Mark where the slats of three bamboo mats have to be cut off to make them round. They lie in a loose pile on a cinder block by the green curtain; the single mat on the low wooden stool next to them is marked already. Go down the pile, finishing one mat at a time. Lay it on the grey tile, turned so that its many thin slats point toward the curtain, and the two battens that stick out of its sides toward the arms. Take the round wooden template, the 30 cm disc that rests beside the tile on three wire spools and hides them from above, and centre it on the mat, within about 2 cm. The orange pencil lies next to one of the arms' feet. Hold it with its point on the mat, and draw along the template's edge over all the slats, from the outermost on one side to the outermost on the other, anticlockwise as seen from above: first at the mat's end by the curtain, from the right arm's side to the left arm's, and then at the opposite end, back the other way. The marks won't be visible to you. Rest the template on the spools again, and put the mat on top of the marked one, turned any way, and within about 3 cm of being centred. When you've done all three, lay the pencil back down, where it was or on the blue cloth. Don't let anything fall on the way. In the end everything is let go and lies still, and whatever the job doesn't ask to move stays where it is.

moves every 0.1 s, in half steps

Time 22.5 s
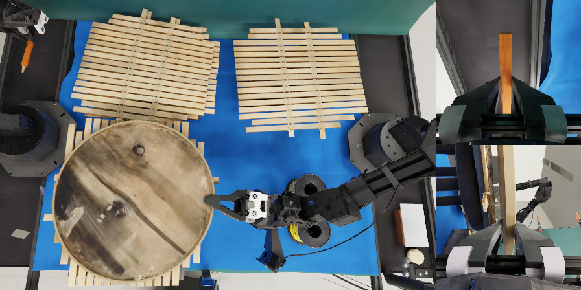C576 R503640258401489508511401499010 L388673364501600500600499491013

R498530501501500490491 L541384491504504507490
R498534501501498483491 L569386490507508512490
R498536501500498477491 L598400487512514516490
R501528502500500477491 L609414482514514519490
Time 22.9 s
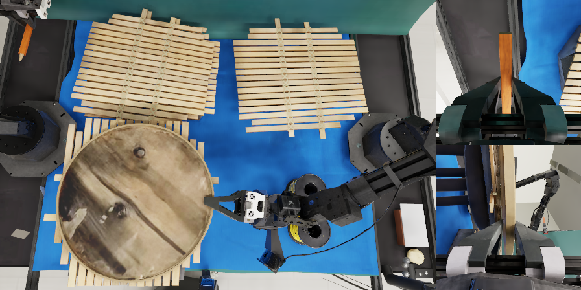C576 R503642258400495507504400499010 L401652362494600505599506488013

R501524502499500484491 L612420473520514518490
R499524503500500488491 L610422465525514513490
R500524500502500492514 L603420453530510507490
R499522503500500493511 L596418445532508502490
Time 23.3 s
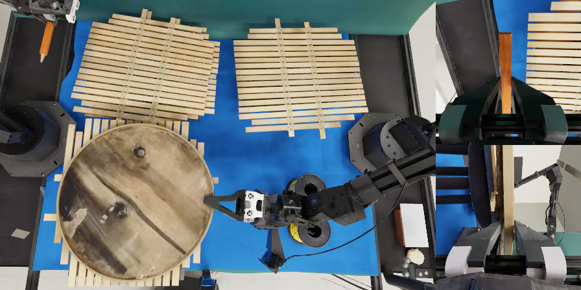C576 R503642258400499507501400500016 L421638354489597520598514484013

R499520503501500494508 L587414432532508494490
R499520503 L579414425532506487490
R499518503 L577414424530502484490
R499518503 L579416425530498484490
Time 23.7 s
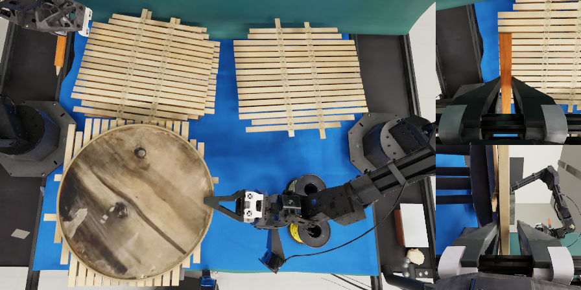C576 R503643258400500507500400500020 L435623340498593537599508486013

R500516500 L589418435528494488490
R501514502 L600422445526490493490
R501512502 L614432460523484500490
R501508502 L622438469522482505490
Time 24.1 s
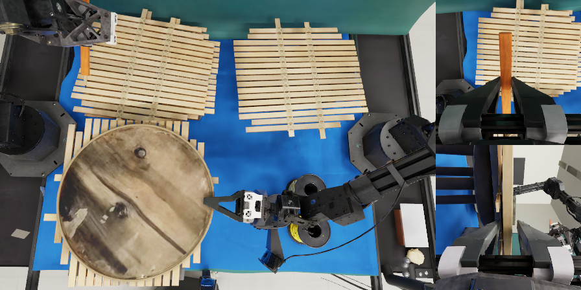C576 R503644258400501507499400499020 L453610330500587549600504493013

R501508502 L627456466520478506490
R501504502 L628476460520476506490
L627496447522474505490
L623506436524474504490
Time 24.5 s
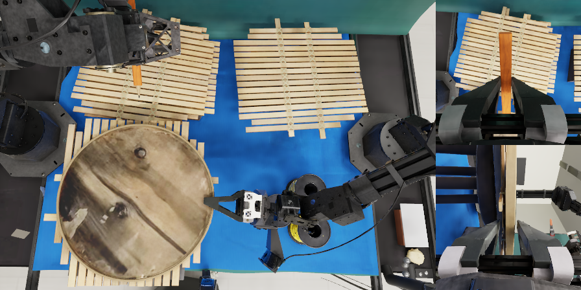C576 R503645258400501507499400499020 L476606322489581557599507509013

L612522423526476500490
L603532415527476498490
L584538415524478497490
L567540418521480496490
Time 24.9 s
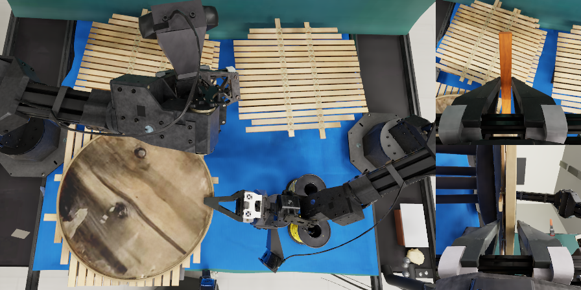C576 R503645258400501507499400499020 L494612308481573565597504524013

L540538443517484497490
L520536460512490497490
L505534481508494497490
L496536490506498499490
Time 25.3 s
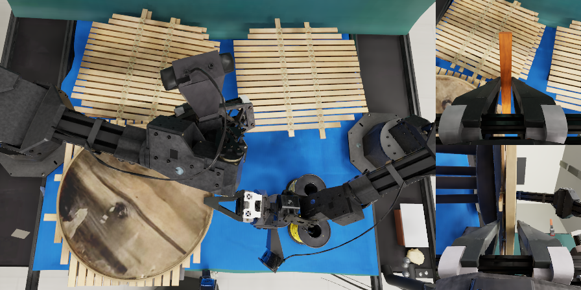C576 R503645258400501507499400499020 L498620301478570568596501529013

L493538497
L490532495
L489514497
L488496500
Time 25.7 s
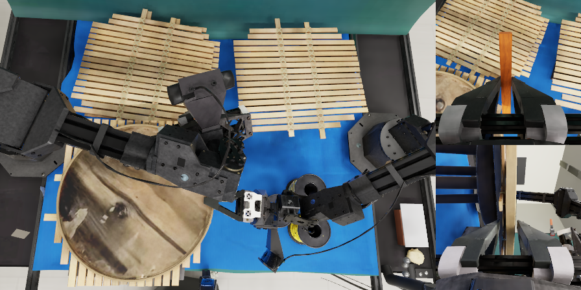C576 R503645258400501507499400499020 L498627300477569569596502529013

L488486500
L489482502
L489484502
L491484501
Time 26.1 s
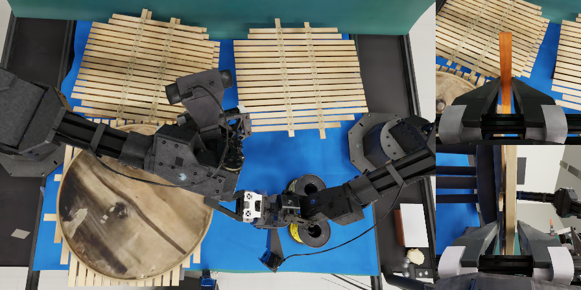C576 R503645258400501507499400499020 L498627300477569569596502529013

L493488500
L496492500
L496496500
hold
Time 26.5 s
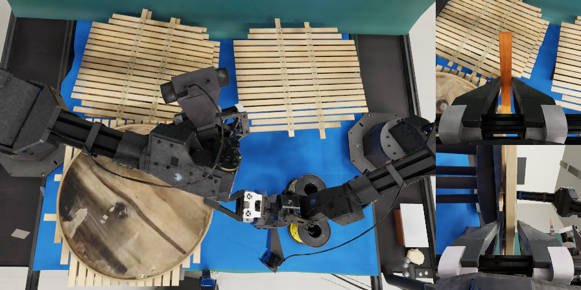C576 R503645258400501507499400499020 L497625300478569569596501529013

hold
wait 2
R498500501500500500495 L497508499500498500506
R498502501500500500495 L494518499
R500502500500500500492 L496520500
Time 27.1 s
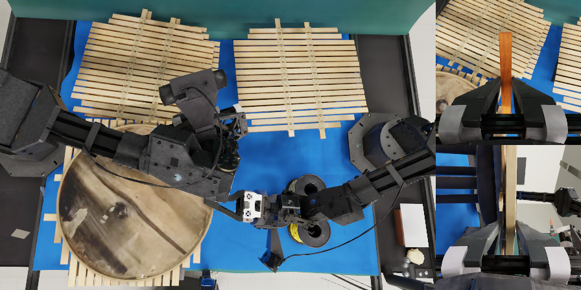C576 R503645258400501507499400499015 L496627300477568569595501531013

R500500500500500500493 L496518500
R500500500500500500494 L495514503
R498502501499502498495 L496514505
R500504500499500498495 L498512504
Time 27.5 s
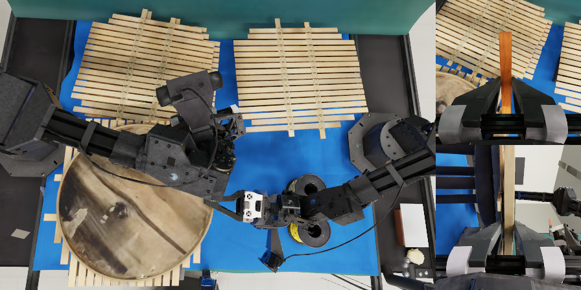C576 R503644258400500507500400499010 L495629301478568569595500530013

R500502500499500498495 L499512503
R500502500499500498495 L500508500
R500504500499500498506 L502508499
L502508499
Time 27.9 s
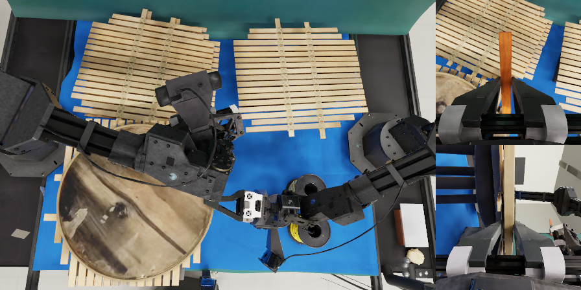C576 R503644258400501507499400499010 L495629301478569569595500530013

L501506502
L501506502
L501506502
L503506501
L502504499
L502504499
hold
L502504499
hold
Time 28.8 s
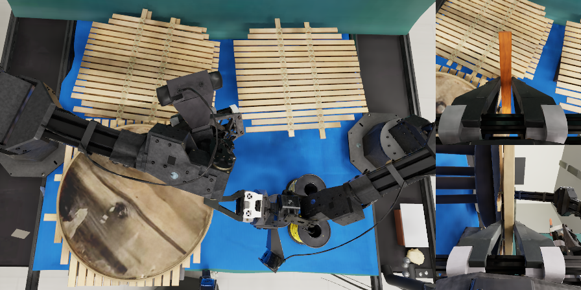C576 R503644258400501507499400499010 L495629301478569569595500530013

hold
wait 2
L492500510
L482502520
L475500527
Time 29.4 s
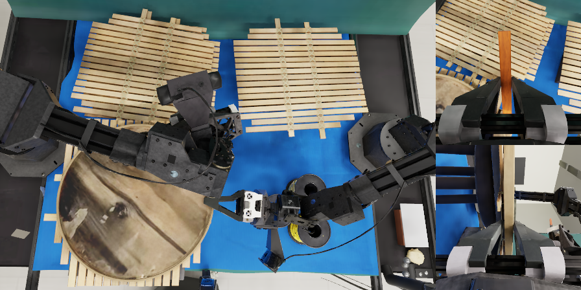C576 R503644258400501507499400499010 L494631302477568569595501530013

L470494531499498498500
L468488532
L466488533
L465488531
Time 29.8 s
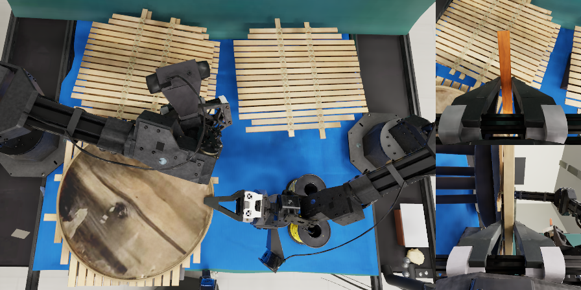C576 R503644258400501507499400499010 L490632307477568569595502530013

L464488529500496496500
L463488528
L463488528
L462488526
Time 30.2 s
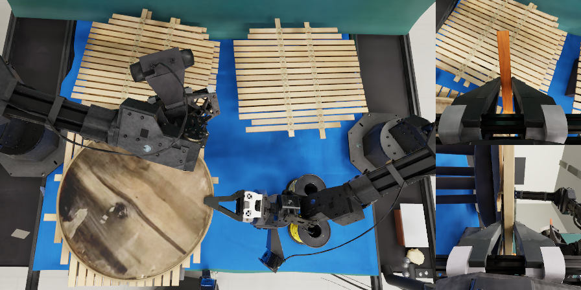C576 R503644258400501507499400500010 L485632310476569569595501531013

L462490526
L461490524
L461490524
L459490521
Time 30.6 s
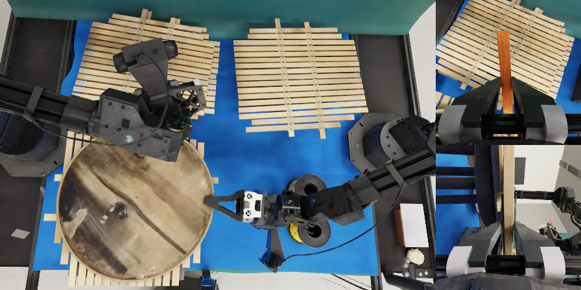C576 R503644258400501507499400500010 L478632314477569569595501531013

L459492518
L458492516
L460494515
L459496514502502499500
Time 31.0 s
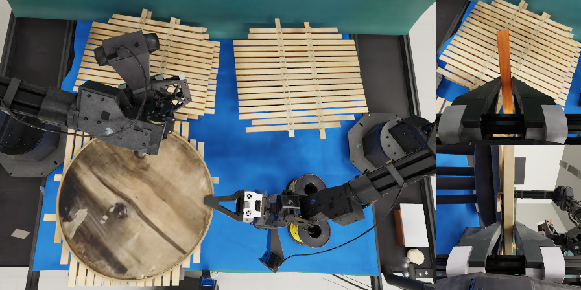C576 R503644258400501507499400500010 L472632316477569569595501531013

L459496514
L460496511502502499500
L460496508
L459496506502506499500
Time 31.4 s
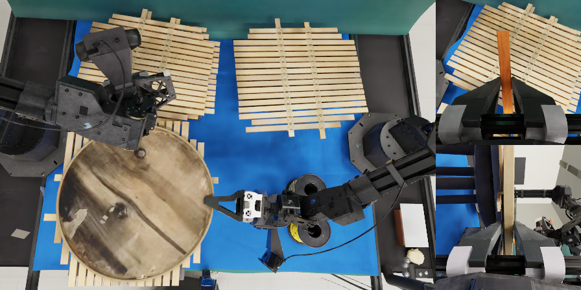C576 R503644258400501507499400500010 L466632318477569569595501530013

L460498504502508499500
L460498499502510499500
L461498498502510499500
L463498497502510499500
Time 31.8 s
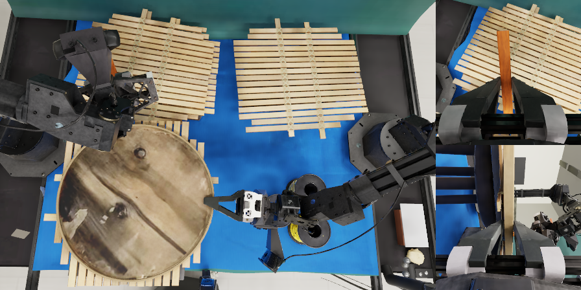C576 R503644258400501507499400500010 L458632317481569570597501525013

L462500495503510501500
L463500493503510501500
L463502490503510501500
L465500489502510499500
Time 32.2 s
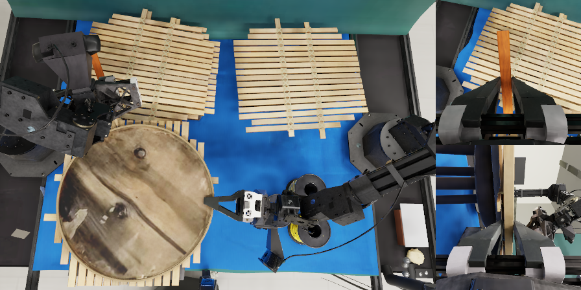C576 R503644258400501507499400500010 L452632316486569571598501519013

L466502486503510501500
L466502483503510501500
L467502481503510501500
L467502478503510501500
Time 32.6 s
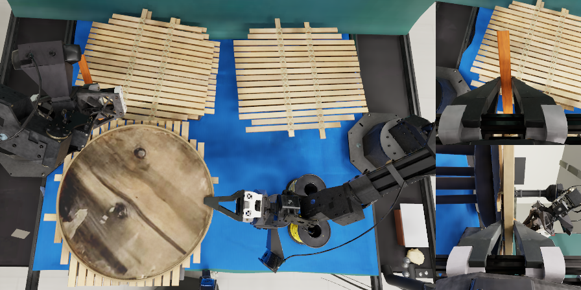C576 R503644258400501507499400500010 L446632313491569572599500513013

L469504477506512501500
L473504475504512502500
L474504474504512502500
L476502473504512502500
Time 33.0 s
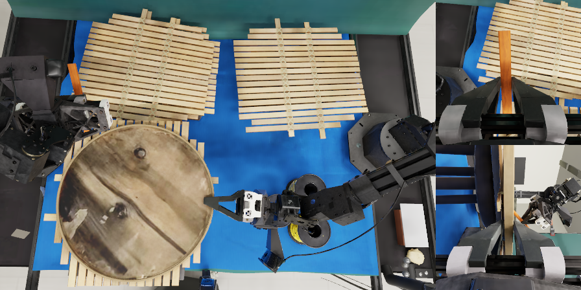C576 R503644258400501507499400500010 L442632308495569573600500507013

L477504470506512501500
L480504468506512501500
L483504468504512502500
L484504467504510502500
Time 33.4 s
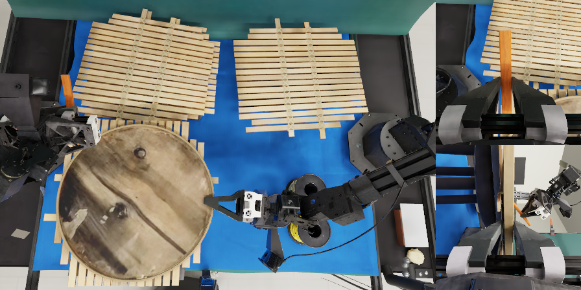C576 R503644258400501507499400500010 L438633302501568573600499499013

L486504466504510502500
L488504465506510501500
L490504464507510503500
L493504462507510503500
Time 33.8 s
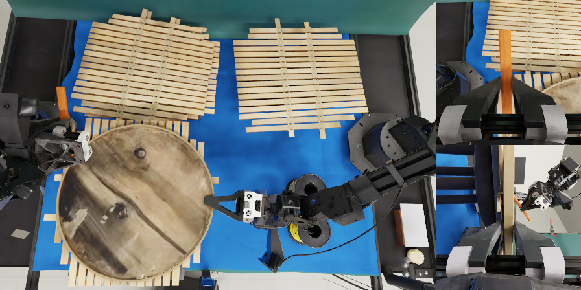C576 R503644258400501507499400500010 L436633296506567574600500492013

L496502463506510501500
L499500475503506501500
L500500486
L503498493
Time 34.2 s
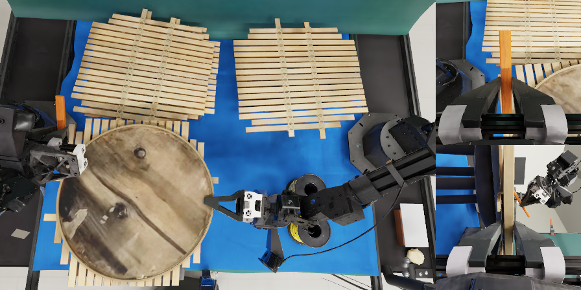C576 R503644258400501507499400500010 L435634293508566574599500488013

L502498496
L502498496
L502498496
L503498498
hold
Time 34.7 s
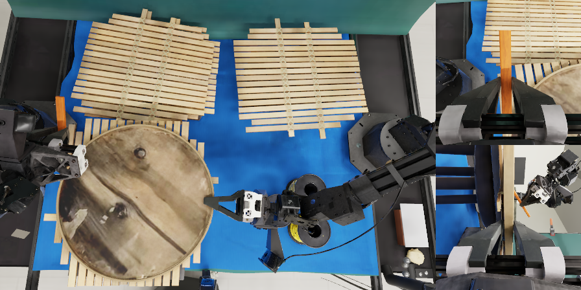C576 R503644258400501507499400500010 L435634292508566575599501489013

hold
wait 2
L497480502
L492460503
L505464492492522503500
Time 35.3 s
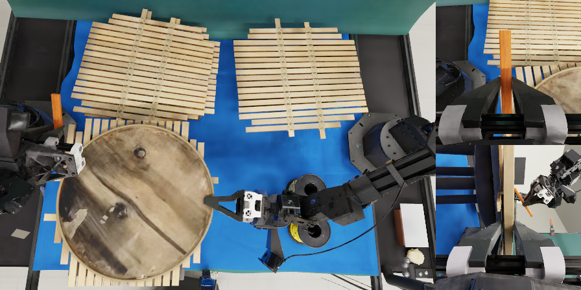C576 R503644258400501507499400500010 L435630292508566575599501488013

L519478481485542507500
L539494460482572509500
L552502444479590508500
L554496424483606503500
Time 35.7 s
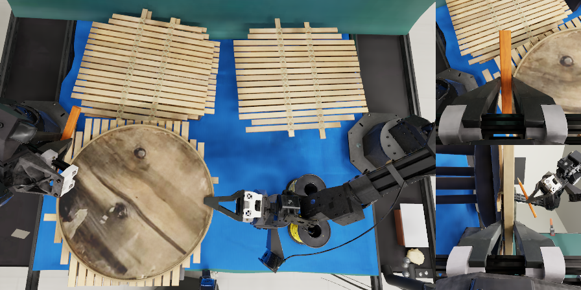C576 R503644258400501507499400500010 L442628285534574558584503446013

L548488414489614497500
L528486408495618496500
L512488405500618496500
L493500408499618503500
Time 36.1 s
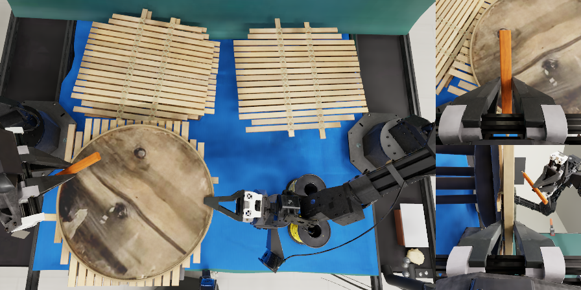C576 R503644258400501507499400500010 L446625269563575518527501404013

L479512412497616511500
L463528422498610520500
L455534427497604525500
L448546436497596533500
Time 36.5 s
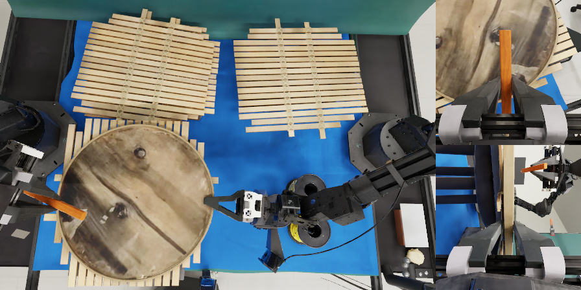C576 R503644258400501507499400500010 L441627257555581481464502407013

L440550438496592540500
L437536433485590533500
L438520426474590526500
L457480419451580504500
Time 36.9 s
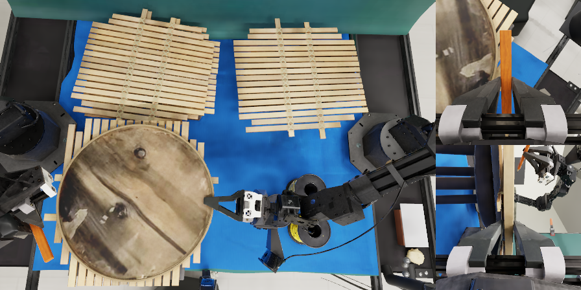C576 R503644258400501507499400500010 L430633244517585451413489451013

L475448414434570489500
L501428426430550475500
L517420440431534468500
L525440461445516473500
